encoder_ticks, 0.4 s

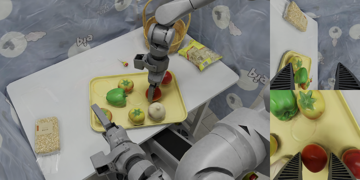R joints 21 -20 -128 -93 154 -47 -39, 435 -54 38, 0 0 -100, 54 -84 0, 80. L joints 154 -17 -12 -163 -97 22 25, 361 248 185, 93 -3 -38, 38 0 93, 119. Camera -46 379 906, 50 -34 -80, -56 -83 0
2292,1817,594,992,3795,1510,1601,80,3796,1851,1909,197,948,2293,2332,119

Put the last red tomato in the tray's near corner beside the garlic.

2290,1818,596,993,3796,1511,1598,65,3796,1851,1909,197,948,2293,2332,119
